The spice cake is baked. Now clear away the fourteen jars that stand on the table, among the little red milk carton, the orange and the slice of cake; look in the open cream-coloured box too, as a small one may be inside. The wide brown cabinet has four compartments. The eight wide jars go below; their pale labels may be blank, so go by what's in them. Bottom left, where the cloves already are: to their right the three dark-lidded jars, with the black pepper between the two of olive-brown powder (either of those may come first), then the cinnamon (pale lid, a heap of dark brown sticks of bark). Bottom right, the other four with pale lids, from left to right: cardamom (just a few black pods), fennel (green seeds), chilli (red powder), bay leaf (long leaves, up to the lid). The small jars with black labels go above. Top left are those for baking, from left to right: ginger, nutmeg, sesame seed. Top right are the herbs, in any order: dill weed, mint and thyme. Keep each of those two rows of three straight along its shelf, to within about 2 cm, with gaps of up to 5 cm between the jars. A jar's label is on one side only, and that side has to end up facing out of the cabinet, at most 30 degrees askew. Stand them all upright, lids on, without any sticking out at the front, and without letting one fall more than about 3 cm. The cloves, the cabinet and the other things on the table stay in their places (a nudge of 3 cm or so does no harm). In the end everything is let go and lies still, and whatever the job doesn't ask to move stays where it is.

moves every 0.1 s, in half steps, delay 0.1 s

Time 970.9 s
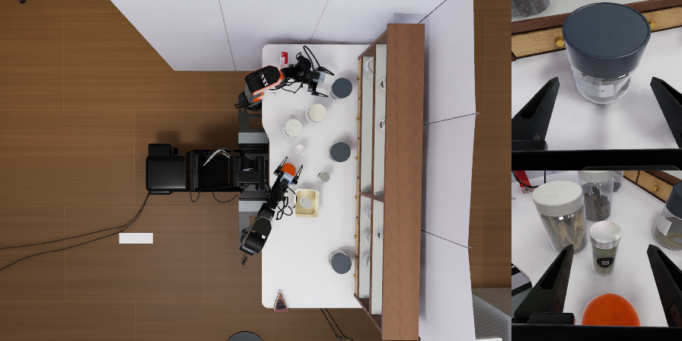C592 R547970251550520584586500449068 L588981330591535476474502404092

R528542552 L552542482
R526542548 L548536484
R524540542 L542530486
R518528530 L530516490
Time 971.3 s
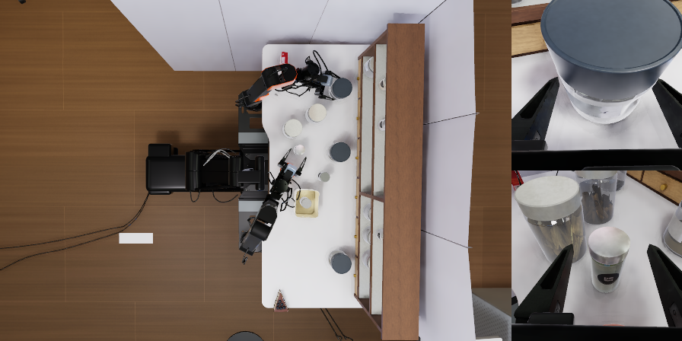C592 R551976259550520584586500449068 L596989328590536475473501404092

R512518518 L520510492
R504508508500500500483 L510502496
R502502504500500500483 L506500498
R500498502500500500467 L504498500500498500478
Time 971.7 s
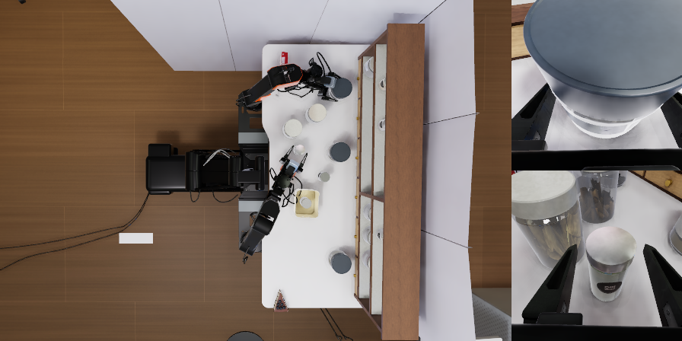C592 R553979263550521584586500449053 L599991327590536475473501404092

R500498502500500500475 L504498500500498500478
R500484502502500500486 L504488498500500500487
R500470502502500498486 L504476498500500498487
R504454492500502500486 L508456498500498498487
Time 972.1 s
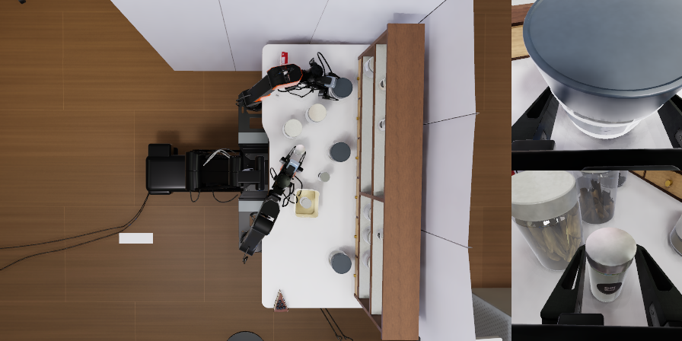C592 R553979263550523584586500449043 L599990327589538475473500404084

R510436484504504498490 L514436500500494496490
R514430480508506496490 L518434498502494494490
R514434480510506496490 L518446496502494494490
R508456486506504496490 L512470496
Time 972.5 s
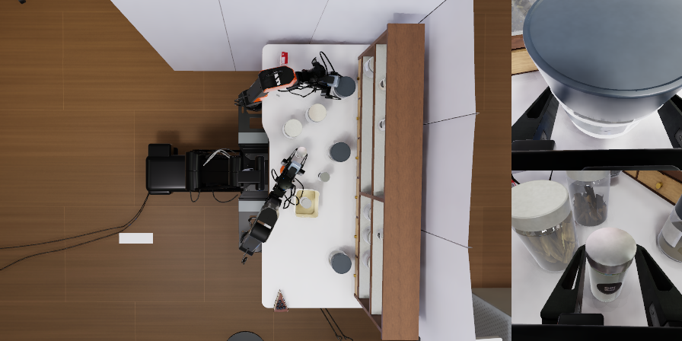C592 R555973259552525582584499446043 L602981327590537480478500402084

R504468494506502496490 L506484498
R502476500506502498490 L504492500
R502480500506502498490 L502492500
R500480502506500498490 L502492500
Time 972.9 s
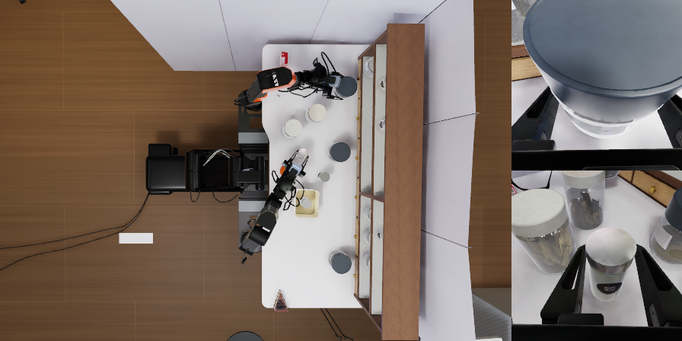C592 R555971258553524582584499446043 L602980327591537480478500402084

R500480502506500498490 L502492500
R502484500 L502492500
R500490500 L502494500
R500494500
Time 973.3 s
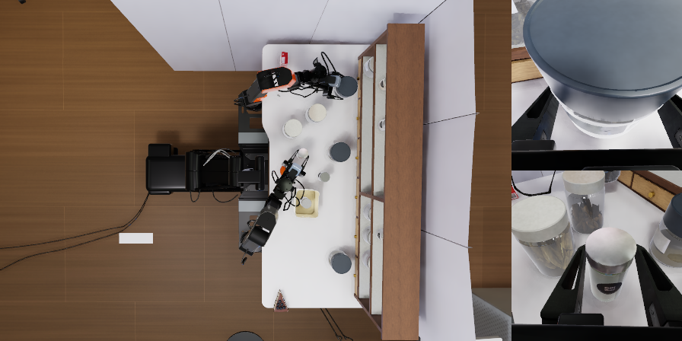C592 R556969259553522582584500446043 L602980327591536480478501402084

hold
hold
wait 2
R504494494500502500490 L502496498500498500490
R510488486500506500490 L506490498500496500490
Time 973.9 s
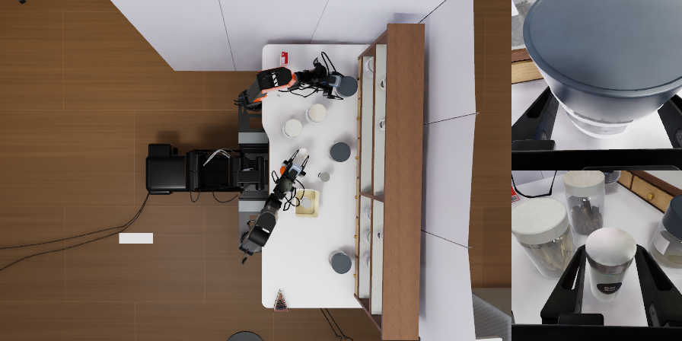C592 R556969258553522582584500446043 L603979327591536481479500402085

R520472466500512498490 L512476492500492500490
R528460450500514498490 L516466488500488500490
R532450442502516498490 L516460480500490498490
R534446440502518498490 L514464476500488498490
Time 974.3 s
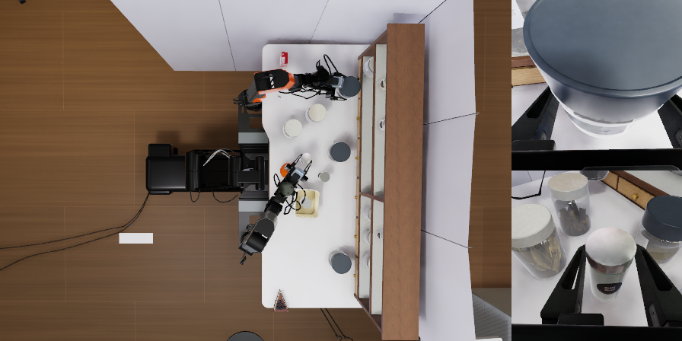C592 R560964251559523577579500439043 L605974325592537488487500401085

R522460462502512498490 L508478484500494500490
R520458462502512498490 L504480476500494500490
R524460452500514500490 L504478472500486500490
R520468462502512498490 L502482472502494498490
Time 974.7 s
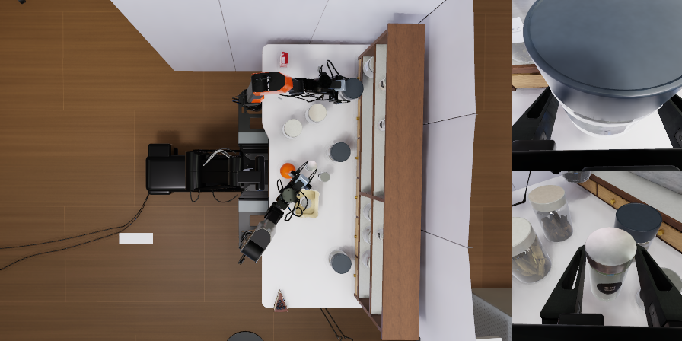C592 R564958244565523573575499433043 L606970322593537496495500400084

R522462460504512498490 L500486468502492498490
R524462454500514500490 L498488466500486500490
R530454442500516498490 L494486448500488500490
R530448442502516496490 L494486452502486498490
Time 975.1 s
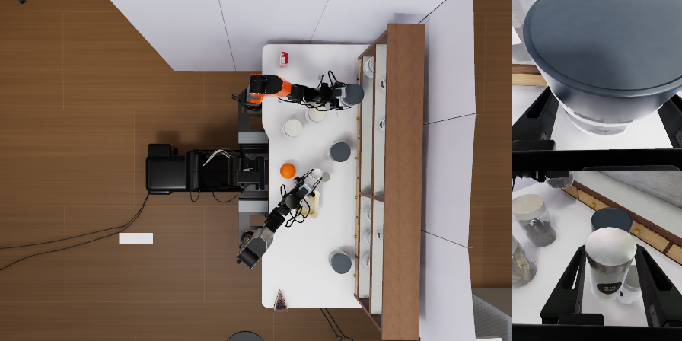C592 R569951234572523566567500426043 L606967315593537506507500400084

R530452440502518498490 L492490450502488500490
R530454440502518498490 L492492450500488500490
R530454440500516498490 L492494450500488500490
R530456438500516498490 L494498450500488500490
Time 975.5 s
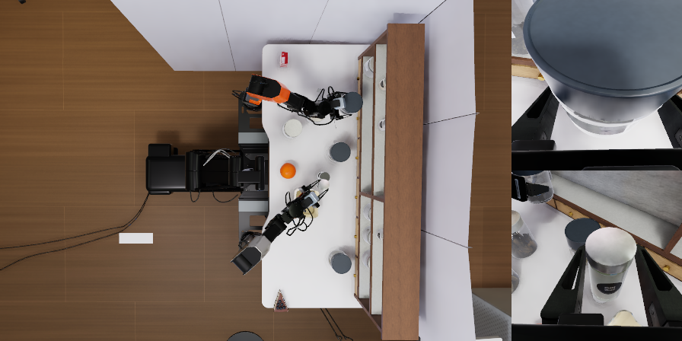C592 R575944225578522558560500420043 L604965308592536516517500401084

R530456438502518498490 L494500450502488502490
R528458438500518498490 L494502450502486502490
R528460438500516498490 L496500448502486502490
R528460438500516498490 L498502448502488502490
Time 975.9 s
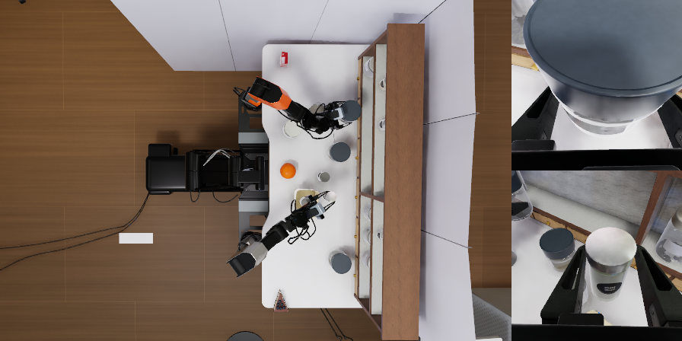C592 R580936213585522549550500413043 L602964299590536526528500404084

R528460438500518498490 L504504450502488500490
R528462440500518500490 L508506454502486502490
R528462440500516500490 L516508464502490502490
R528462438498516498490 L522508472502492502490
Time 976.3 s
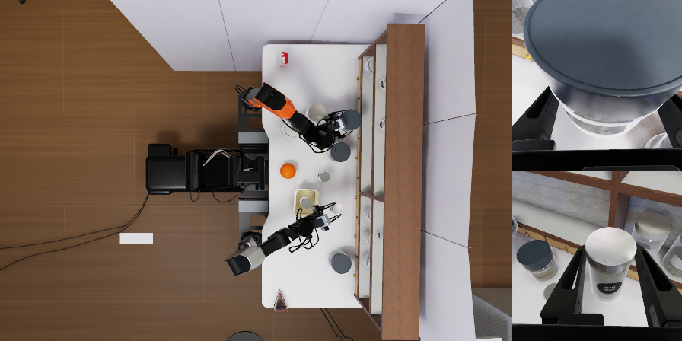C592 R586928200590522538538501408043 L604964289586536536538500407084

R530464436498518498490 L530512486502492502490
R530466438500518500490 L536512490
R530466440500516500490 L542512502
R532470440498516502490 L546514512
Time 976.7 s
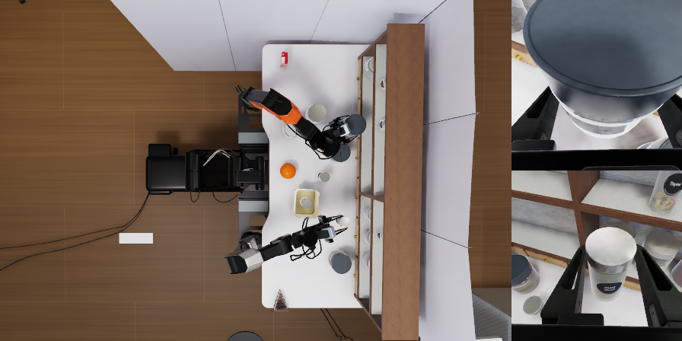C592 R591920188594520527527500404043 L610965287585536538540501408084

R534472438498518502490 L546514516
R536474440498518502490 L546514514
R536474440498516502490 L546512512
R536476440498516502490 L546512512
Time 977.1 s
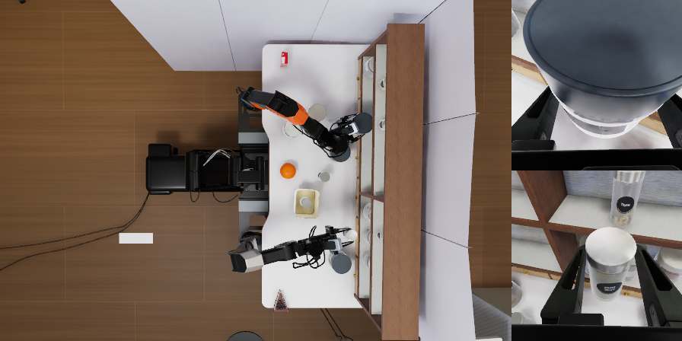C592 R596914178596520517517500402043 L617967289585536538540501409084

R538476438498518502490 L540514512
R540478440498518502490 L538514512
R546482440498516502490 L534512510
R552484442498516504490 L532510510
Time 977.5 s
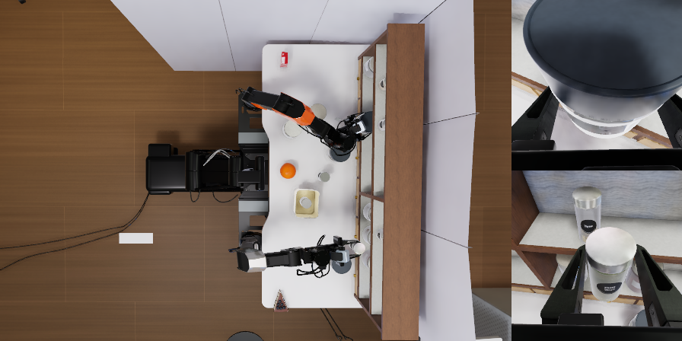C592 R602906165598520505505500400043 L625969290585536538541501409085

R558498454498512504490 L528510508
R564508470500508504490 L526510508
R568524484500504506490 L522510508
R570530494 L522508508
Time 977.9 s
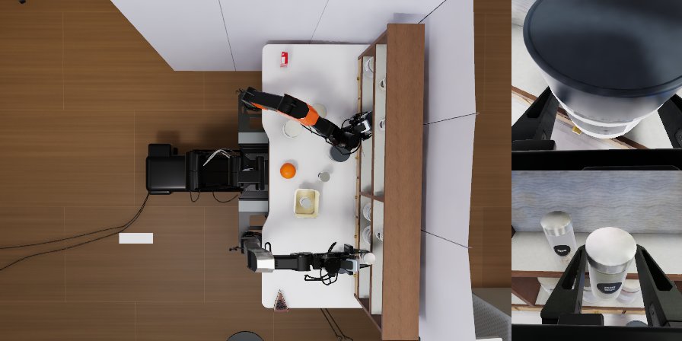C592 R612903159598519499499500400043 L630971291585536538541501409085

R564532498 L520506506
R556528498 L518506506
R536522498 L512506506
R530520498 L510506506
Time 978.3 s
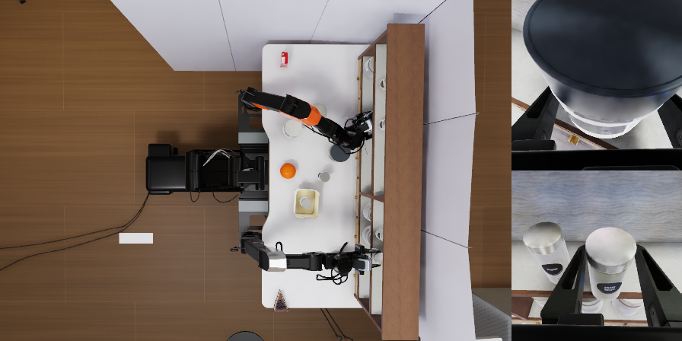C592 R621907158598521499499500400043 L633971292585536539541501409085

R528514498 L510508506
R524512498 L510508504
R522516498 L508508504
R522516500 L508508504
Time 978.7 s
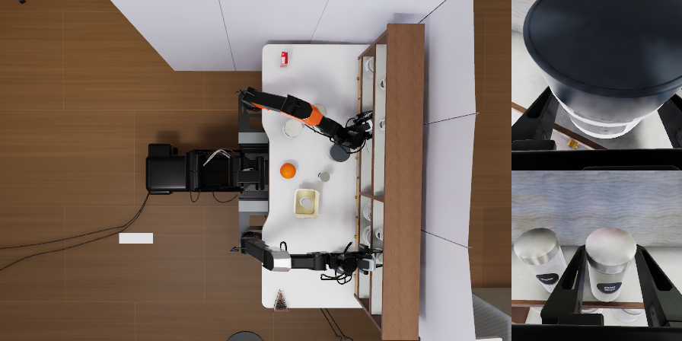C592 R625908158598521498498500400043 L634972292585536539541501409085

R520514500 L508508504
R518516500 L508508506
R516520500 L506510504
R512516500 L504508504
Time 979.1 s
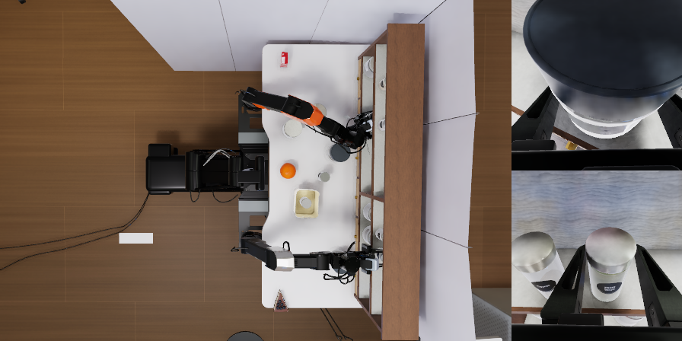C592 R627909158598521498498500400043 L635972292585536539541501409085

R508514500 L504508504
R508514500 L504508504
R506512500 L502508504
R504512500 L502506504
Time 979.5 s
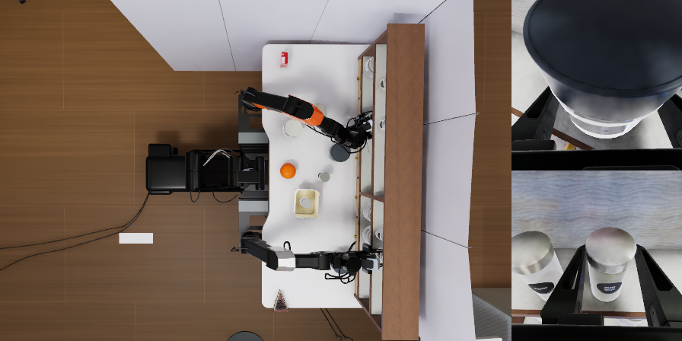C592 R628910158598521498498500400043 L635973292585536539541501409085

R504510500 L502506504
R504508500 L502506502
R504506500 L500504502
R502504500
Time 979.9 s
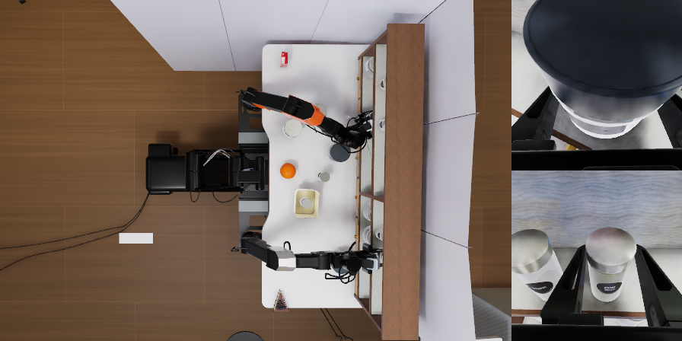C592 R628911158598521498498500400043 L636973293585536539541501409085

R502504500
R502504500
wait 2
R500502500500500500514 L500500500498500500514
R500502500500500500513 L500500500498500500509
R492502500500500500509 L492498496500500500507
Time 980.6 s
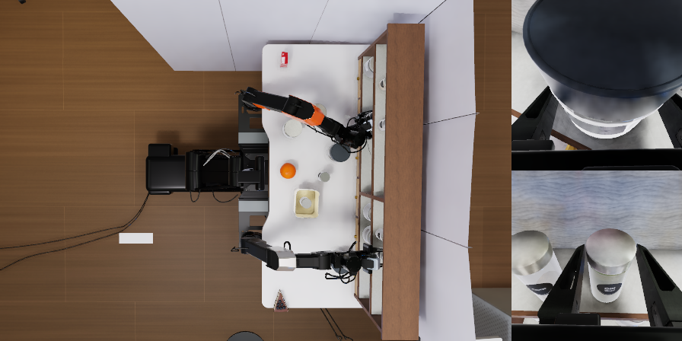C592 R628910158598520499499500400050 L636973293585536539541501409089

R482502500 L482496492
R462498500 L466490484
R448492500 L452488474
R438498510500498506500 L446490476498506506500
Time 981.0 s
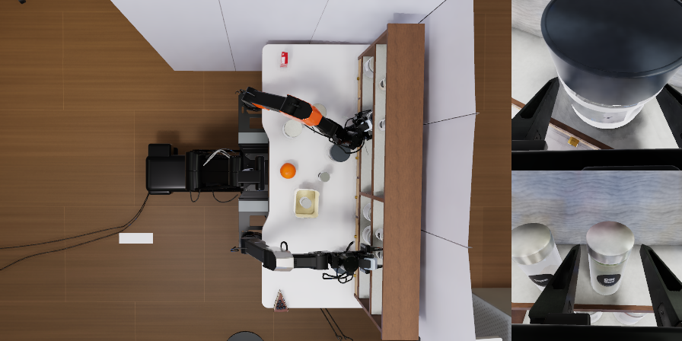C592 R624911158598521499499500400054 L630971291585535539542500409092

R436508518498494512500 L444496482498512510500
R440524528498492518500 L452500502496520516500
R444532534500490520500 L458506516494528524500
R446538540500488522500 L466508536494528524500
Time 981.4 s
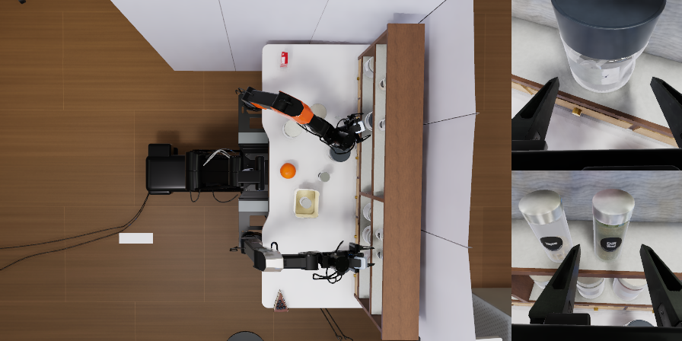C592 R613914161595531502502500400054 L621970289586545524527500404092

R446540538498488522500 L470508548496528522500
R448540538498488522500 L474512552498530520500
R450540540498488522500 L474514554498530520500
R450542540496488524500 L474516556500530518500
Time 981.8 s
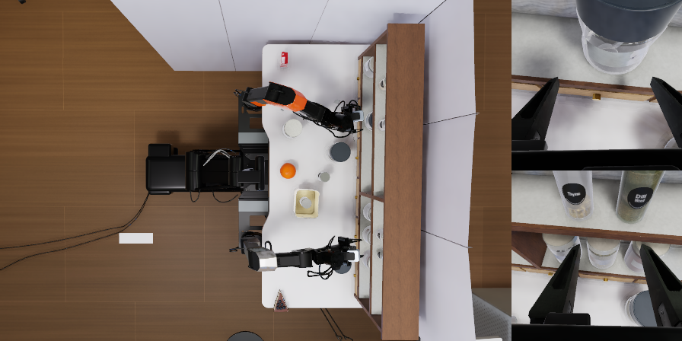C592 R605922166590543507508500400054 L617971296583556505506500400092

R450544540496486524500 L474518556500532514500
R452544540496486522500 L474520558500532512500
R452544538496486522500 L472522560500532512500
R450544538494486524500 L470520558500534508500
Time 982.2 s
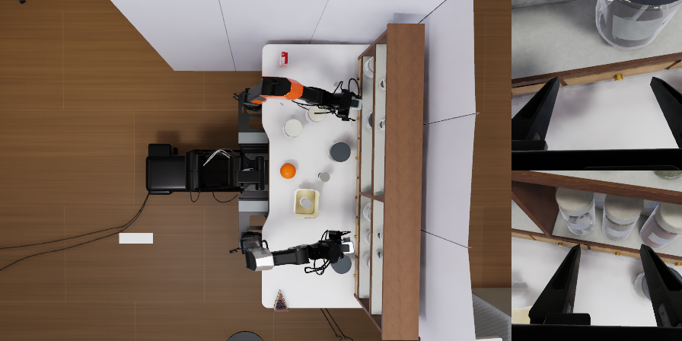C592 R597930173581557513516500401054 L613974305577562484479501402092

R450544538494486524500 L470520556500534506500
R452544540494484522500 L464522554500532504500
R452544538494484522500 L462524552498532502500
R450546538494484524500 L454526546496532502500
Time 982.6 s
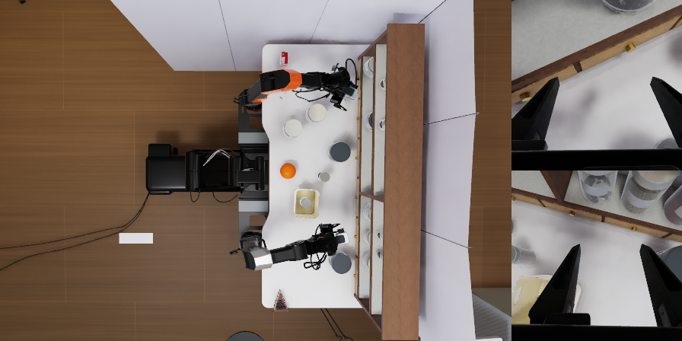C592 R588938180570569517525499403054 L607976315569563465453503412092

R450546538492482522500 L448524540494532500500
R452546538492482522500 L438524530492532500500
R450548536492482522500 L434524524492530500500
R450548536490480522500 L434520516490528498500
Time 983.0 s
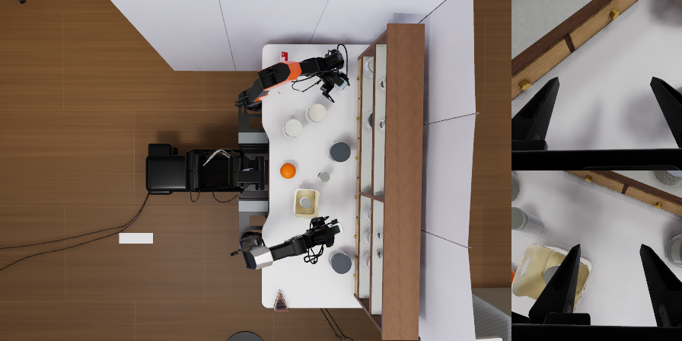C592 R579946186558579521535499406054 L596979322560560447431505428092

R450548536488480522500 L438516510490528500500
R452546536488480522500 L442512504488526500500
R454548536488480522500 L450506500486524500500
R458546532490482520500 L450504490486522500500
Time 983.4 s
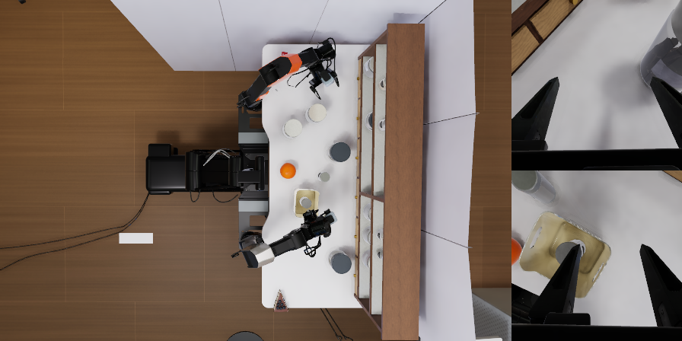C592 R570955193543588522547499412054 L582982323547553430415505447092

R462542528490484518500 L452502482486524500500
R466536524490484514500 L458498476484522500500
R470532520492486512500 L466496476484518504500
R480522512494492508500 L480498486490510504500
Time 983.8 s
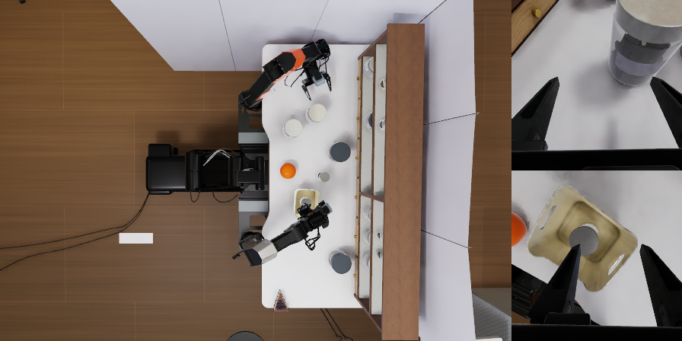C592 R564960198534591521555499416054 L575982319537547420408504460092

R482520510494492508500 L484498486490508502500
R480520512494492508500 L482496482490510500500
R484518508494494508500 L486498486492508504500
R486516508496494506500 L488498488494508504500
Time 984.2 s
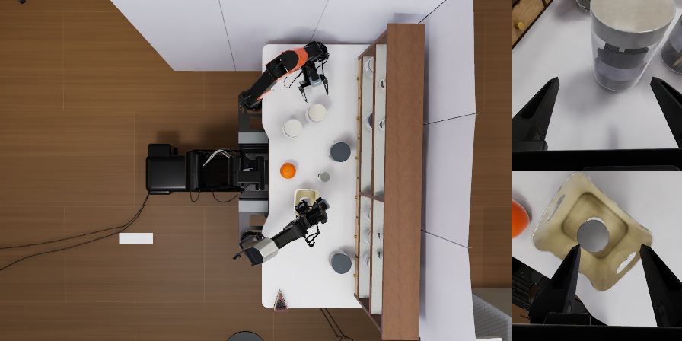C592 R561963200530593520559499419054 L571981316531542415406502467092

R486514508496494506500 L490498486494508502500
R486514508496494506500 L490498486492506504500
R486514508496494506500 L490498486492506502500
R486514506496494506500 L490498486494508502500
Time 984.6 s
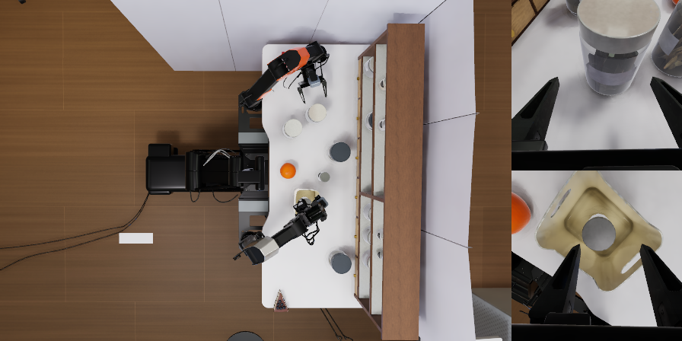C592 R560964201528594520560499420054 L569980315528539412404503471092

R488512504496494506500 L492500490496506504500
R490512504496496504500 L494500492496504504500
R490512504496496504500 L494498492494504502500
R490508504 L494498494
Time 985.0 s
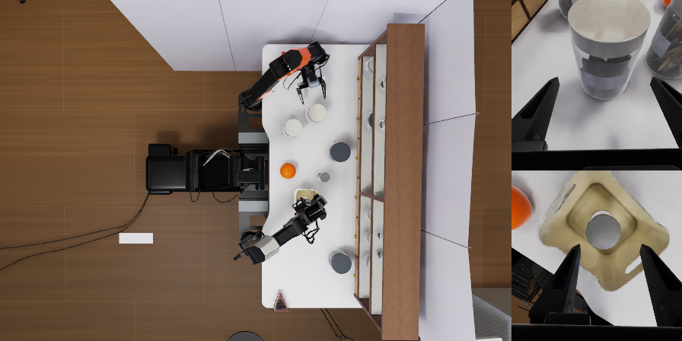C592 R559966202525595519562499422054 L568980313525537410403502474092

R494506502 L498500496
R494506500
R494506500
R496506500
R496504500
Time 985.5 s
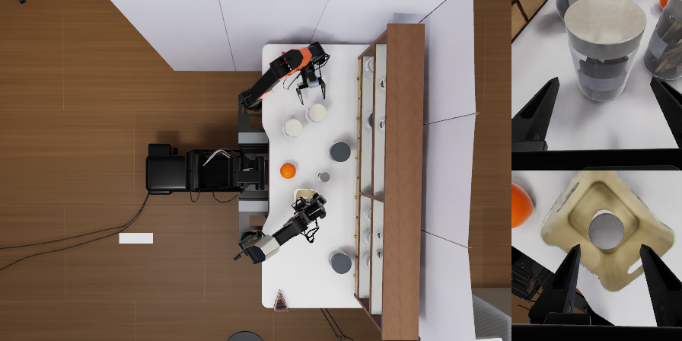C592 R558966202524595519563499422054 L567980313524536410403502475092

R498504500
hold
hold
hold
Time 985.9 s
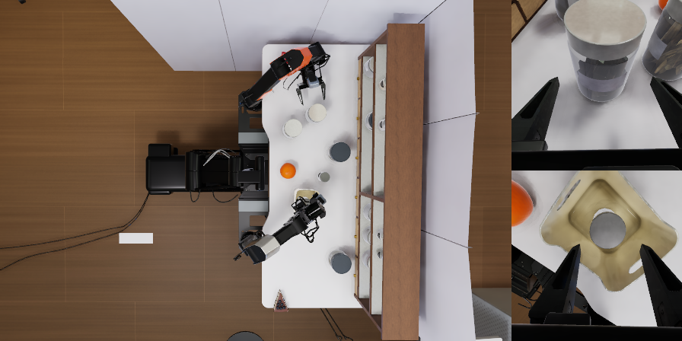C592 R558967202524595519563500422054 L567980312524536410403501475092

hold
R502514502 L504512482500504500500
R504530504 L510524466500510500500
R504542504 L510534452502514500500
R506548504 L510538446500512502500
R506544502 L508534450500508500500
